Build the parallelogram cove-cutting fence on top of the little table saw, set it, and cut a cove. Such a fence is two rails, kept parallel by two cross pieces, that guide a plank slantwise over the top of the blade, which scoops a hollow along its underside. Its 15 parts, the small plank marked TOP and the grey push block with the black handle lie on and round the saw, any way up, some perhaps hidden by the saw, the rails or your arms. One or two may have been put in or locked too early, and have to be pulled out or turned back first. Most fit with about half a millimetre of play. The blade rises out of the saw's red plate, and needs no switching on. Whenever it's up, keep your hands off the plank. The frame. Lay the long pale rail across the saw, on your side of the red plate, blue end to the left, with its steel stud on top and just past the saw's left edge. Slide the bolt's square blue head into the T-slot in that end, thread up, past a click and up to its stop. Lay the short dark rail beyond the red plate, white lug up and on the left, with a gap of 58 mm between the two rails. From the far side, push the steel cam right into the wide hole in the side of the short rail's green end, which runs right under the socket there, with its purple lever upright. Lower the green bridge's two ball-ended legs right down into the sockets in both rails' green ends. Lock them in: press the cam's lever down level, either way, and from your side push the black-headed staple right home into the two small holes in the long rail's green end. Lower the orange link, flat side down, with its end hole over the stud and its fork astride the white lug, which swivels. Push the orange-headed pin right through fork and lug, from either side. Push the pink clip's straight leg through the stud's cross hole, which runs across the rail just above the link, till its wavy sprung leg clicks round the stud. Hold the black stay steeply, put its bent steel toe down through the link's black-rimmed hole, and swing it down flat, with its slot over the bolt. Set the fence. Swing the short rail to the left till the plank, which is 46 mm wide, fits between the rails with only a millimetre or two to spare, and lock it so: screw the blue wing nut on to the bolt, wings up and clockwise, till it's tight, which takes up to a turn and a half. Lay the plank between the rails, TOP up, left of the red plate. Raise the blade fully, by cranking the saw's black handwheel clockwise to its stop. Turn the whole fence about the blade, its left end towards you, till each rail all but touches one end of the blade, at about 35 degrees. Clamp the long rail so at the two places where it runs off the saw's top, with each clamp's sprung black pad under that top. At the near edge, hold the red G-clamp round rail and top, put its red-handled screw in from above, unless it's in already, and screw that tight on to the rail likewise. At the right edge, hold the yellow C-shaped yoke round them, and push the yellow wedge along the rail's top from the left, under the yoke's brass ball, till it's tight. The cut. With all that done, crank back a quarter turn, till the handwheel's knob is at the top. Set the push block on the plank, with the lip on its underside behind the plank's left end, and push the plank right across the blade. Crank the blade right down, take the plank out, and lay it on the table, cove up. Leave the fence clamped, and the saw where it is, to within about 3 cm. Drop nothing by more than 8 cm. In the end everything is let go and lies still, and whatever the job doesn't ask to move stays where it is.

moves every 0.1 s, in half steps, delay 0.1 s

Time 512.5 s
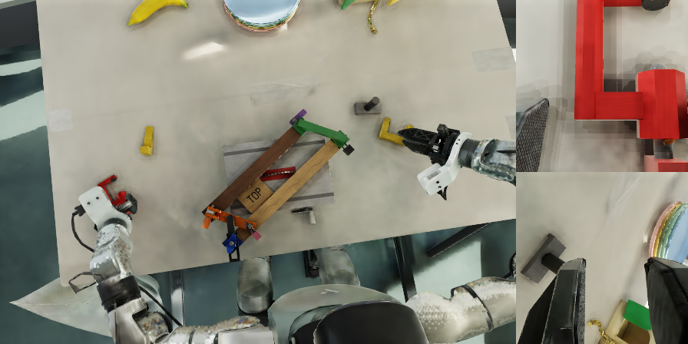C580 R574665301434565538445424533026e608629243 L421706269468581549584500555065e456655209

L502502502
hold
L502500502502500500460
L502502502500500500460
L500500502500500500460
L500500500500500500460
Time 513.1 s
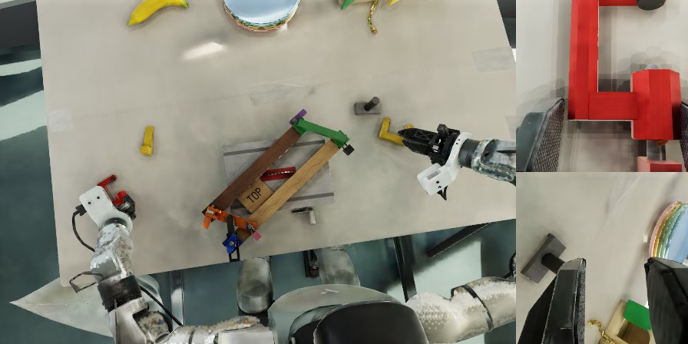C580 R574665301434565538445424533026e608629243 L422706270468581550584499554050e456655209

L500500498500500500460
L500500498500500500460
hold
hold
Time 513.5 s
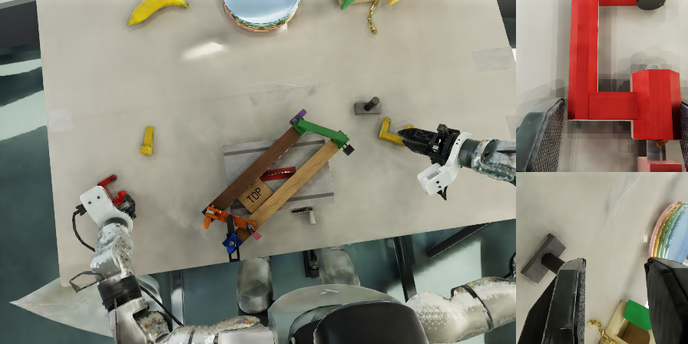C580 R574665301434565538445424533026e609629242 L422706270468581550584499554050e456655209

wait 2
R487496487487506507500 L502472502500504504490
R475490475475512511500 L506442505497508508490
R463486466466518518500 L513440513496518516490
R460488463462520520500 L519452528498526522490
R462490462460520520500 L521470528495532526490
